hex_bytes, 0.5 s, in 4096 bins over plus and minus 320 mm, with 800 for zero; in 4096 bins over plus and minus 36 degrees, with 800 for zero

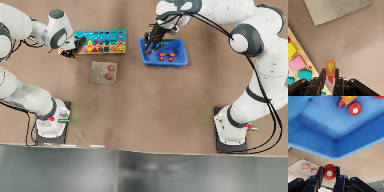R 23 1059 622, -44 76 -47, 73 0 -68, 29. L -443 1123 630, -9 99 -8, -42 -11 -90, 21. Camera 1190, 0 95 30, 100 0 0

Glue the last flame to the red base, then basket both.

7FD8008047FF80B7F9FEA8BC82D72A7467A3748FFF
